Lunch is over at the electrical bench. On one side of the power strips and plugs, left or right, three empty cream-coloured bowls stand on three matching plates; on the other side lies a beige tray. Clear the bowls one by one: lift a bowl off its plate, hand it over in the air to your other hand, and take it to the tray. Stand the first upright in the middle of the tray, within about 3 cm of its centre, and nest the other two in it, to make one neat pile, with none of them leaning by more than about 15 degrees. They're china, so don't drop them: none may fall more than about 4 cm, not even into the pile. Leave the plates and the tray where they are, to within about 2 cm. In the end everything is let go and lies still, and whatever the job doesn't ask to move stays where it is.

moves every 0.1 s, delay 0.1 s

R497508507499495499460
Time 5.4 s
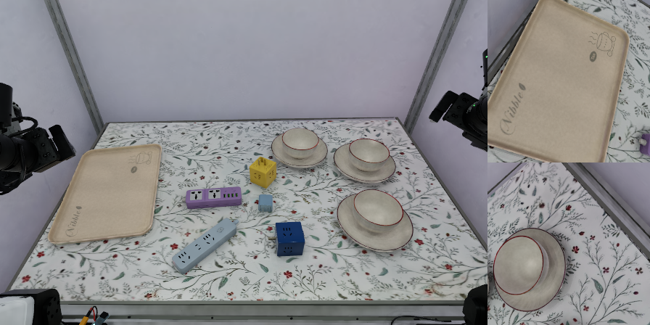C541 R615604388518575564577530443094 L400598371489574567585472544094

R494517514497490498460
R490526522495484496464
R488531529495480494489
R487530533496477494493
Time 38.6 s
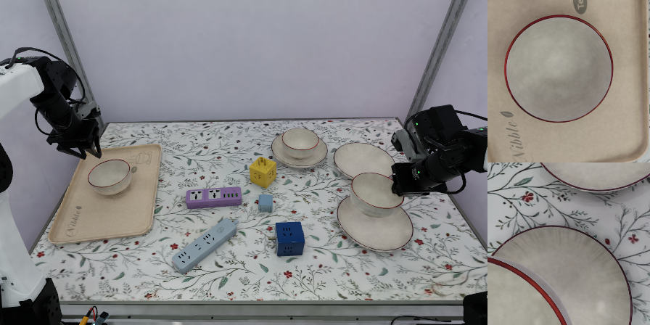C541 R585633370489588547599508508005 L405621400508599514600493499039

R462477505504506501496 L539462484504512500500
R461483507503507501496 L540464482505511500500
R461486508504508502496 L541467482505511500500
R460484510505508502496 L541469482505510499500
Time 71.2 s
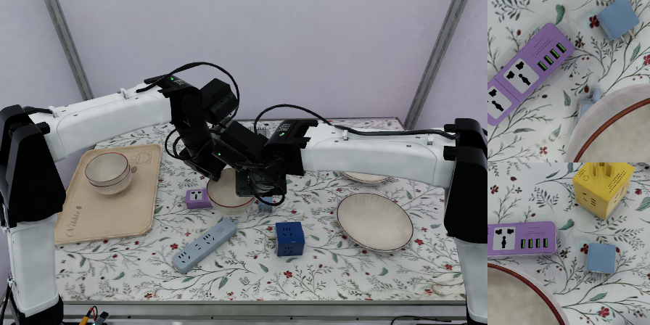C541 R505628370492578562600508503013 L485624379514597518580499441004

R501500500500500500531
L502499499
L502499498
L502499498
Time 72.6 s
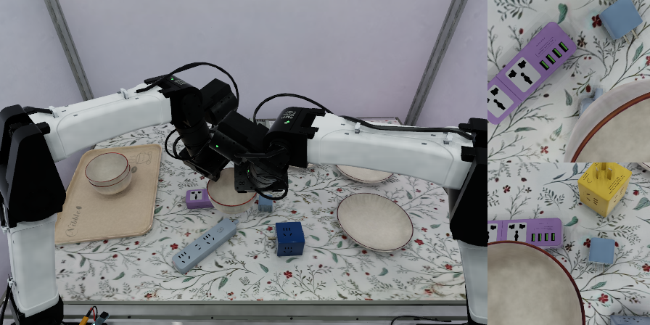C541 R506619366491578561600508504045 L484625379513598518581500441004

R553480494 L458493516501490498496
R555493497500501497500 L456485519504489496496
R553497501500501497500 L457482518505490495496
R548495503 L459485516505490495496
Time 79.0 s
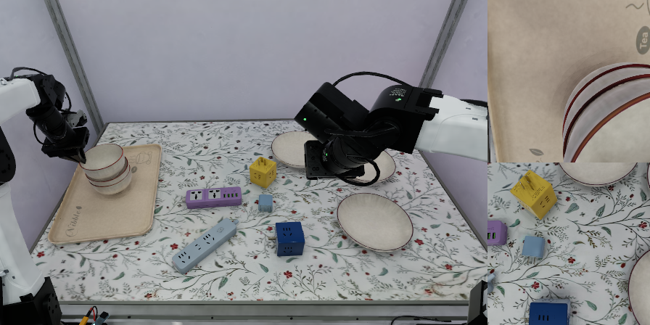C541 R537609363492578562600508503044 L389635410503598518599494515004

L502513500
L502513501
L501513501
L501514501
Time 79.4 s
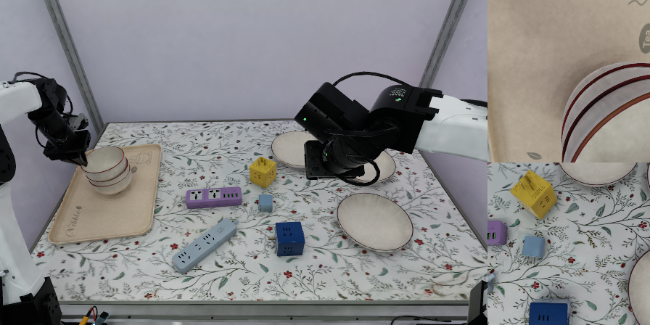C541 R537609363492578562600508503044 L389637410504598518599494514004

L501516499
L500500500500500500496
hold
hold
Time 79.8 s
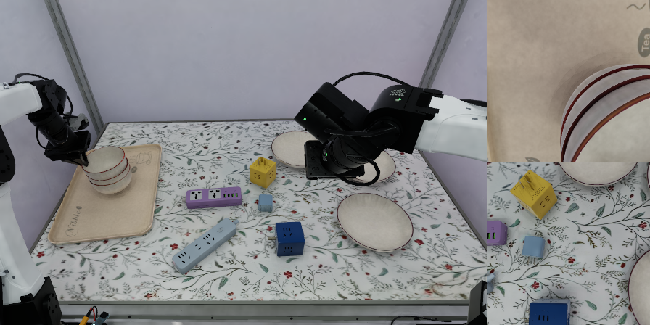C541 R537609363492578562600508503044 L389638410505598519599493514004

hold
L500501501501500500526
L500501502501500500526
L500501502501500500522
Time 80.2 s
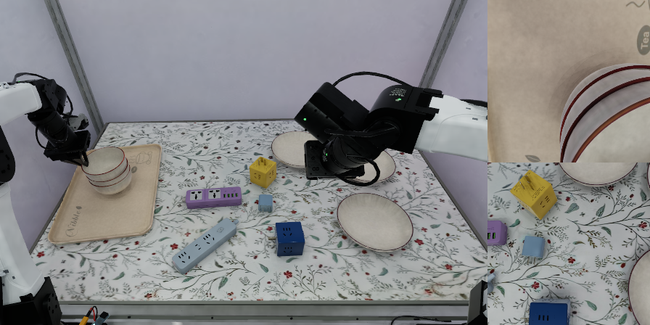C541 R537609363492578562600508503044 L389637410505598519599492514028

L499501501
L499501500
L499502500
L499502499
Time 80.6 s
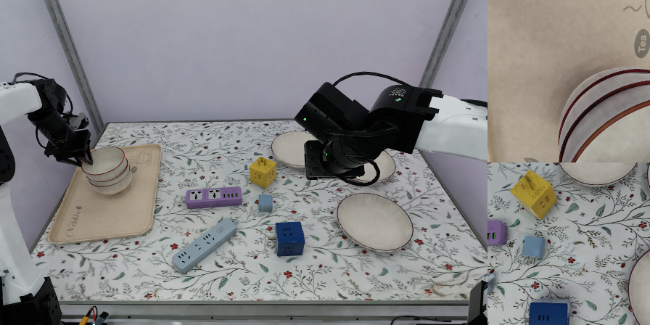C541 R537609363492578562600508503044 L389637411505598520599492514029

L499502498
L498491495499500501511
L498479492499500501511
L497465489499500501507
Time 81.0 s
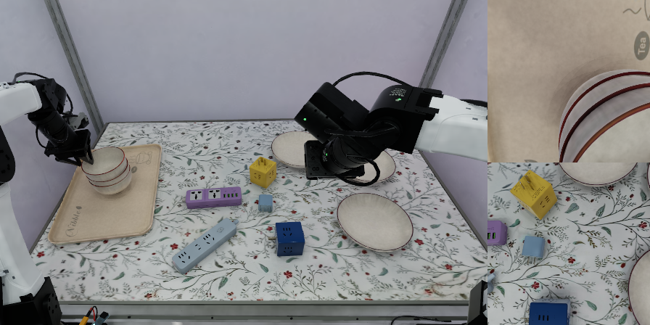C541 R537609363492578562600508503044 L389637411505598520599492514039

L496454487
L495448483
L496447479
L498452477
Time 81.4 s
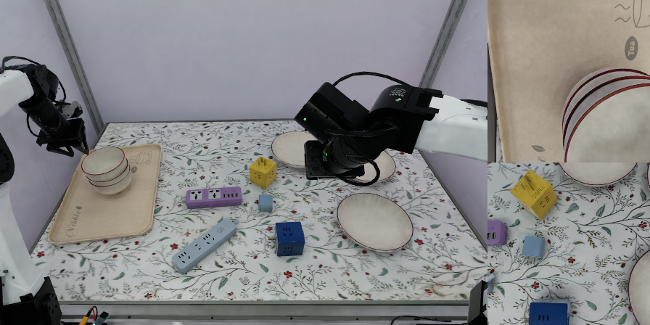C541 R537609363492578562600508503044 L388625411505598522599492514039

L499458477497500500500
L501472479497500500500
L501482482497500500500
L502489485497501500500
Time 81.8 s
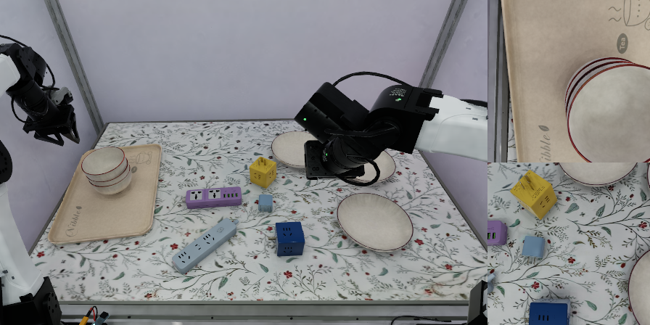C541 R537609363492578562600508503044 L387617408505598521599492515039

L501490488
L501489490
L500490491
L500490493
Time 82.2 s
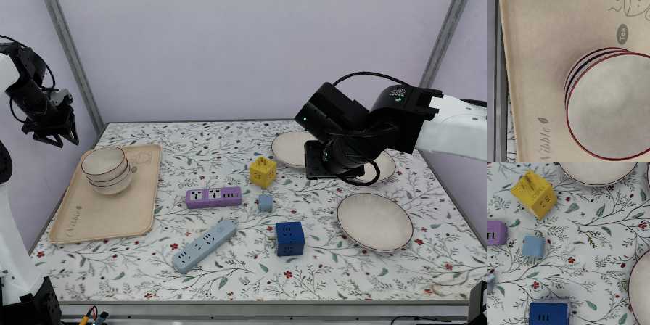C541 R537609363492578562600508503044 L387617407505598518599492514039

L500491495
L500493498
L500498499
hold
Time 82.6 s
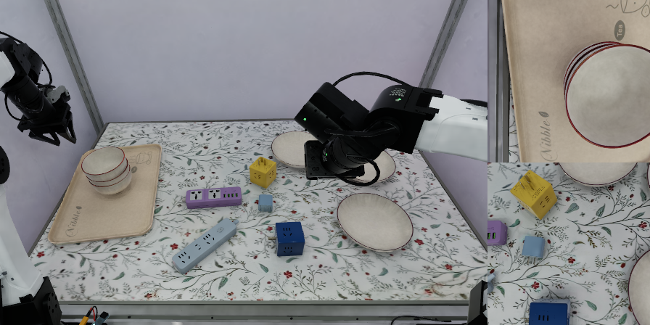C541 R537609363492578562600508503044 L388614405505598520599492514039

L499503501
L499503501
L499503501
L499503501
L499503501
L499503501
L499503501
L500503501
L500502501
L500503501
L500502501
L500502501
L500502501
L500502501
L500502501
L500502501
L500502501
L500502500
L500502501
L500502501
L500502500
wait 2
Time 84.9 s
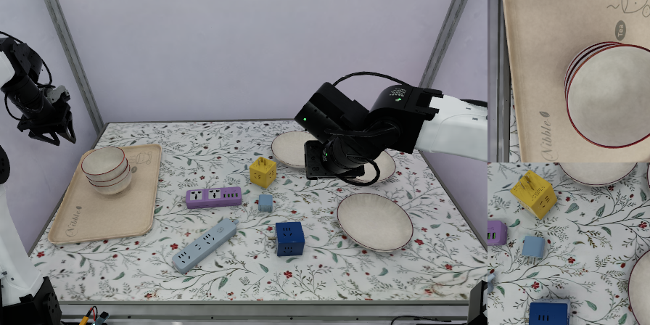C541 R537609363492578562600508503044 L387614405504598520599493514039

hold
hold
hold
hold
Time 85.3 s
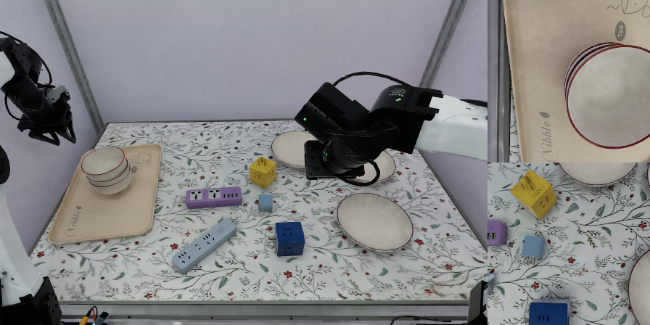C541 R537609363492578562600508503044 L387614405504598520599493514039

done
